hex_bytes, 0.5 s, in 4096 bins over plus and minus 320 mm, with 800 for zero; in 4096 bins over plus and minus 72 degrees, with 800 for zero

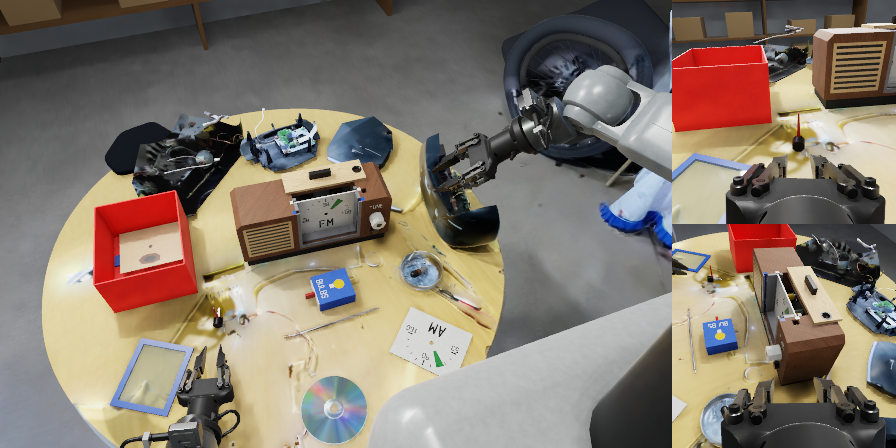R 200 694 653, -70 71 9, 0 -13 99, 47. L -229 853 369, -10 37 92, 99 0 11, 28. Camera 891, 0 79 62, 100 0 0

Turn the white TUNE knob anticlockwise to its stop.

7AD7F899F6A28307A77C1800800800800800800B0C
